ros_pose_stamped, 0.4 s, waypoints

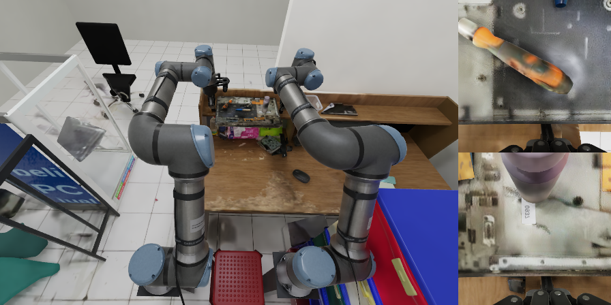R 734 -270 245, -1 10 -100, 100 1 -1, 0. L 734 100 245, 0 -10 -99, -100 -2 0, 0. Camera -102 27 920, 62 -2 -78, 1 -100 3
right_pose: {position: {x: 0.7342, y: -0.2696, z: 0.2452}, orientation: {x: -0.704, y: -0.709, z: -0.031, w: 0.036}}
right_gripper: {position: 0.0000}
left_pose: {position: {x: 0.7340, y: 0.0997, z: 0.2450}, orientation: {x: 0.712, y: -0.700, z: 0.038, w: 0.036}}
left_gripper: {position: 0.0004}

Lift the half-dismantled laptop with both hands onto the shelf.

right_pose: {position: {x: 0.7377, y: -0.2686, z: 0.2461}, orientation: {x: -0.701, y: -0.711, z: -0.035, w: 0.038}}
left_pose: {position: {x: 0.7364, y: 0.0992, z: 0.2470}, orientation: {x: 0.711, y: -0.701, z: 0.042, w: 0.038}}
left_gripper: {position: 0.0001}
